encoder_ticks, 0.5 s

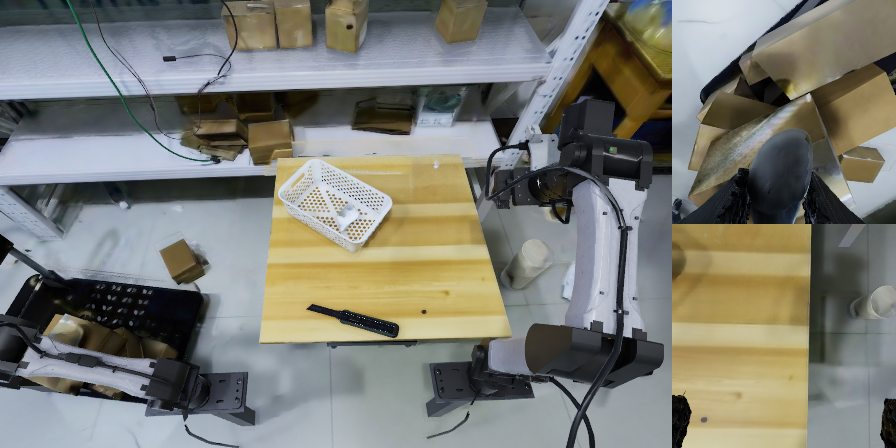R joints -14 77 98 -83 -5 -12, 277 -363 311, 47 -2 -88, -3 -100 1, 94. L joints 81 144 120 -66 5 -51, 87 782 -9, 9 -3 -100, 75 66 5, 28. Camera -146 0 876, 55 -1 -83, -4 -100 -2
1885,2926,3165,1101,1987,1910,94,2973,3689,3414,1294,2109,1471,28

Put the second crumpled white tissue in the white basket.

1885,2926,3165,1101,1987,1910,94,2720,3647,3425,1314,2094,1611,18
